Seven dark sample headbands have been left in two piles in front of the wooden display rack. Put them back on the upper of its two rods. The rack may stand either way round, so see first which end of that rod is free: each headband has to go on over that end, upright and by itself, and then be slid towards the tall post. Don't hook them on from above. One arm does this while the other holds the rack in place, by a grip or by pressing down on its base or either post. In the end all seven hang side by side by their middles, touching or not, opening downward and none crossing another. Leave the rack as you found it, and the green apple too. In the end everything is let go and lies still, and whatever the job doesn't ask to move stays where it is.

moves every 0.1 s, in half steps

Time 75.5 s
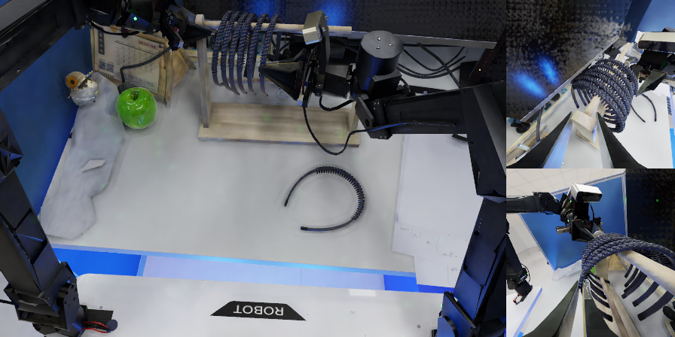C558 R505626379403501523523527594006 L484621397580550533544488411033

R477512513519504497494
R488508508513502499494
R496502504508502500494
hold
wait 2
R501500501504500502514
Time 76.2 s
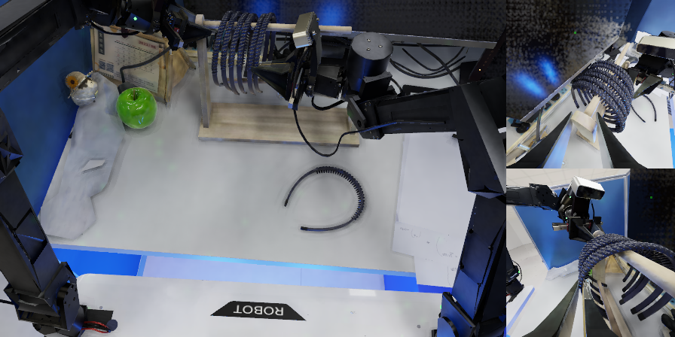C558 R503627380403501524524521595007 L484621397580550533544488411033

R501502501503500500508
R522500494503500500505
R540500488
R542490454
R533480420
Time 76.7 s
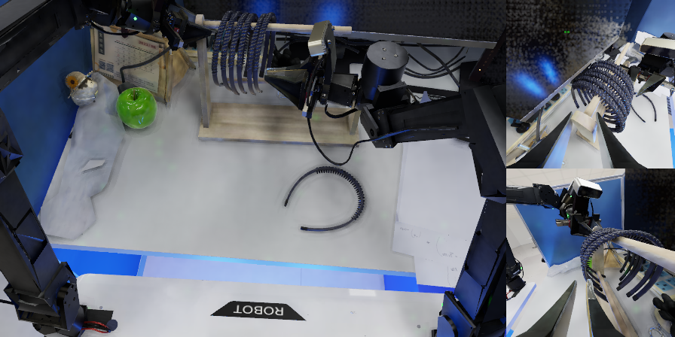C558 R510629375403501526526522594014 L484621397580550533544488411033

R522484392487502501500
R519494386470508500500
R519512419439518498500
R524528455418526495500
R527540482405534493500
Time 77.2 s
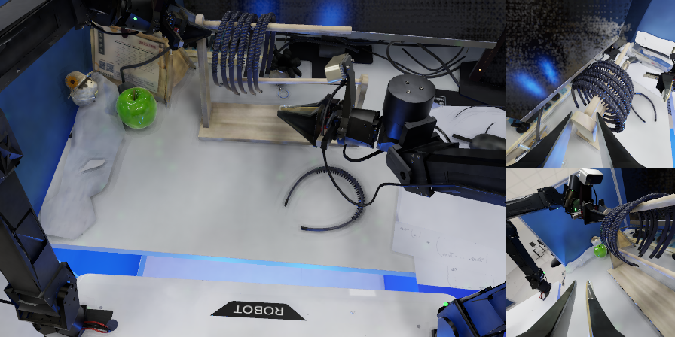C558 R515629356407514535536552577014 L484621397580550533544488411033

R525546489403534493500
R523548490406540491500
R525546489409544488500
R529548490413552481500
R533552492415560477500
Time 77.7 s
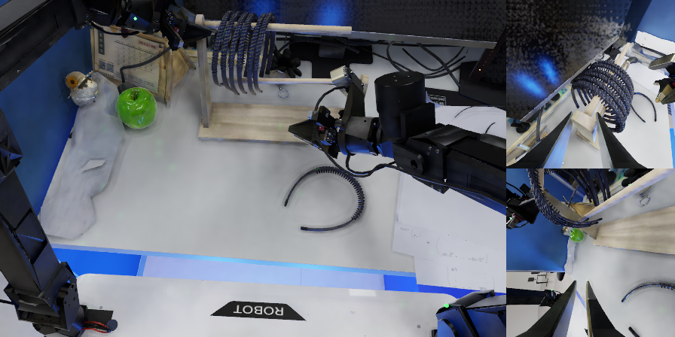C558 R520639354425551542560580510014 L484621397580550533544488411033

R536558495415566471500
R539560495415570468500
R541564498418574463500
R543566497421576460500
R543564500429574459500
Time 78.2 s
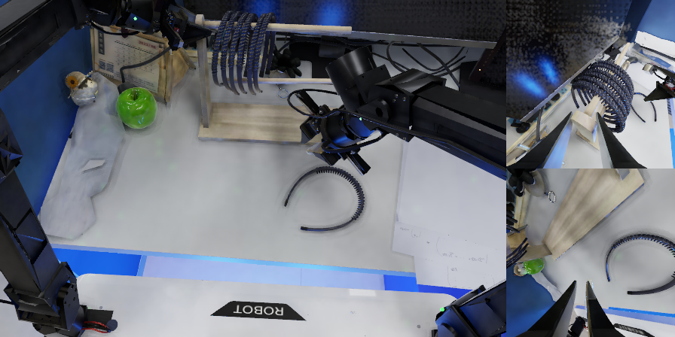C558 R527652355466589529562544435014 L484621397580550533544488411033

R544562501434570457500
R538550501447558462500
R533540498457548466500
R524524494470534476500
R520516495481522482500
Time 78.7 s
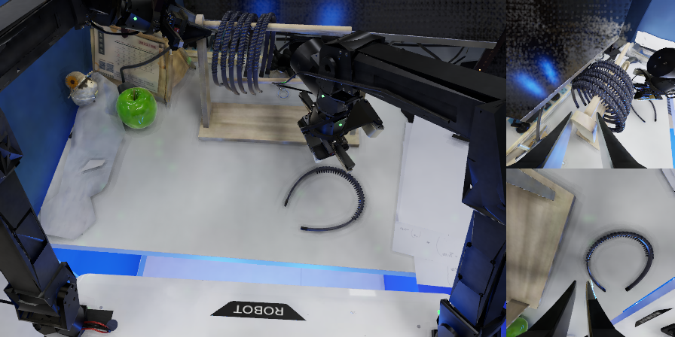C558 R533662356496600503538504408014 L484621397580550533544488411033

R514504495491512490500
R510502493495506494500
R507500493
R506500495
R507500496
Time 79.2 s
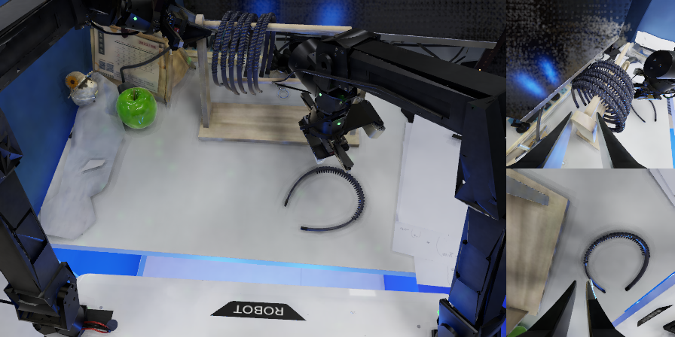C558 R534662356498600501535502406014 L484621397580550533544488411033

R507500496
R504500496
hold
hold
hold
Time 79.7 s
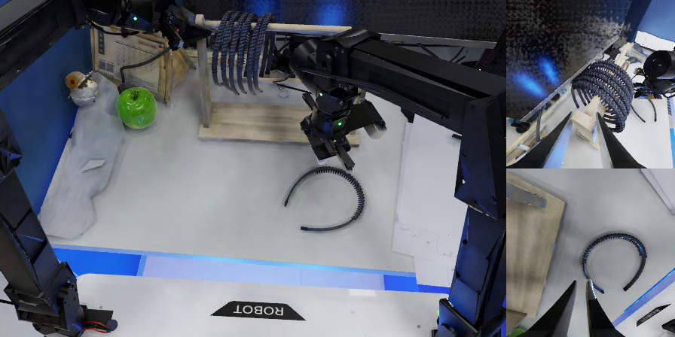C558 R535662356499600500535500406014 L484621397580550533544488411033

hold
R499516501
R500534503499502501500
R498552504
R498558504
R497552505
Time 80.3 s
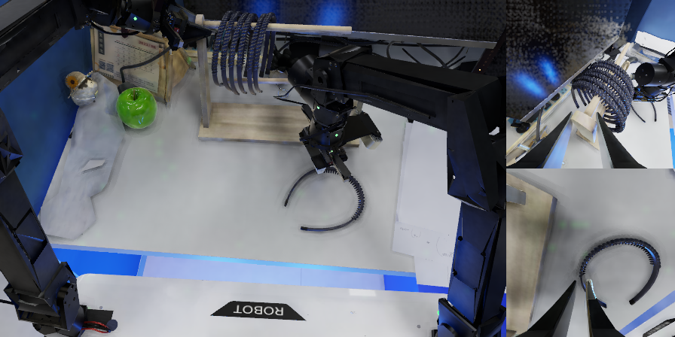C558 R535671356500600499534499406014 L484621397580550533544488411033

R496544504500500503500
R496528504
R496516501
R496510501
R496508501
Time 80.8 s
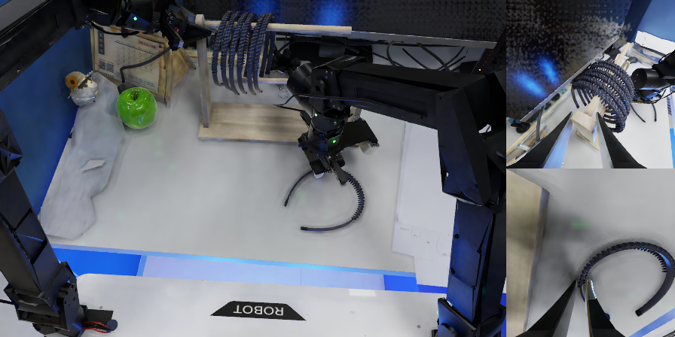C558 R535675356500600499534499406014 L484621397580550533544488411033

R496508501500500503485
R496510501500500503486
R496510504501500504495
R495508507
R496492504
R496474504
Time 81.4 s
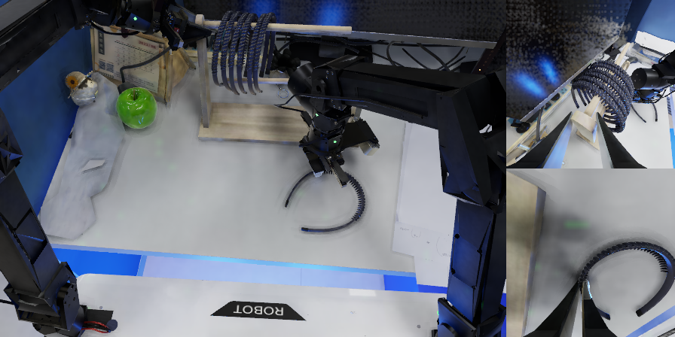C558 R535675356500600498534498406004 L484621397580550533544488411033

R501452499
R508430491
R512424484
R514428480
R512448481
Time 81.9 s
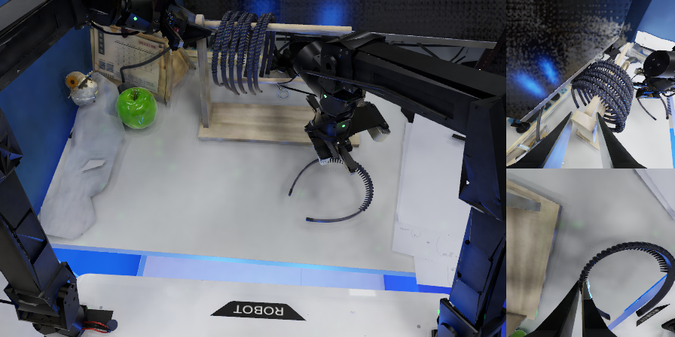C558 R536661354499600499533500406004 L484621397580550533544488411033

R511462485
R505478490
R503486495
R502490496
R500490497
R500490497
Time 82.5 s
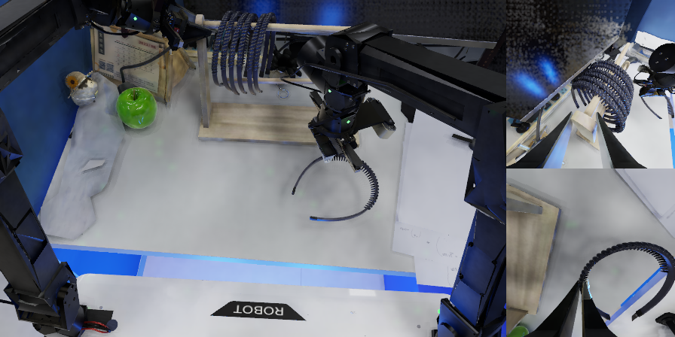C558 R537659353499600498533499406004 L484621397580550533544488411033

R500492497
R500494497
R500496497
hold
hold
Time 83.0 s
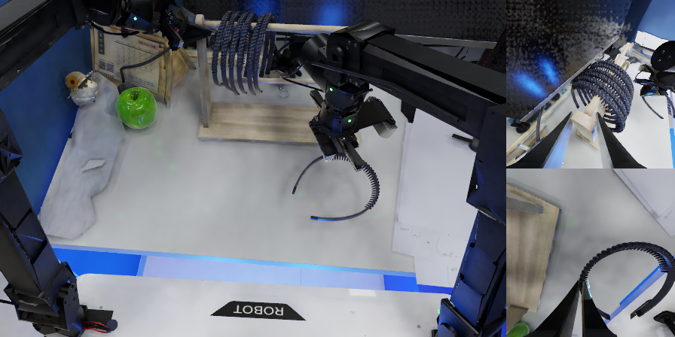C558 R537658353499600498533499406004 L484621397580550533544488411033

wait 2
R503488500507496510496
R506476500512494522496
R510450502527484543496
R511434506541476557496
R511414509559464563496
